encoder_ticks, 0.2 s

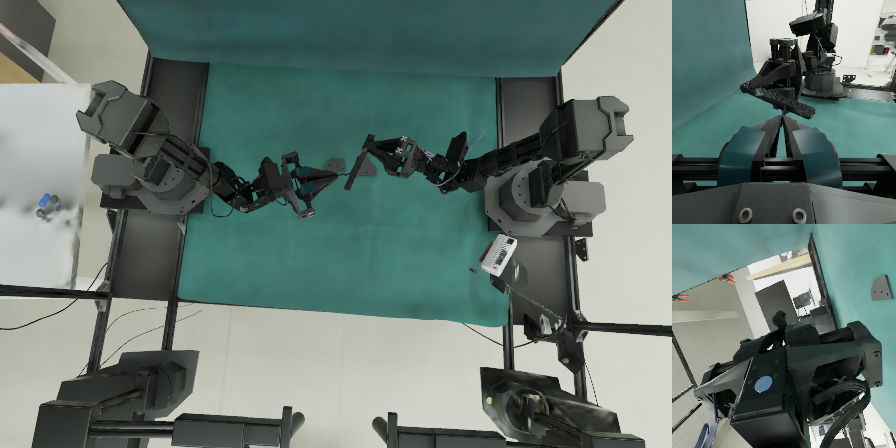R joints 2 7 57 24 -68 80, 64 -47 173, 34 94 -1, 0 -1 -100, 7. L joints -21 8 52 -44 -68 21, -17 38 174, 33 -94 0, -94 -33 -1, 0. Camera -313 13 1048, 21 1 -98, 6 -100 0
2070,2124,2697,2321,1277,2958,7,1813,2140,2640,1550,1274,2282,0

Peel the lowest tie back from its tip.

2073,2122,2697,2322,1278,2959,0,1943,2086,2730,1817,1306,2164,0
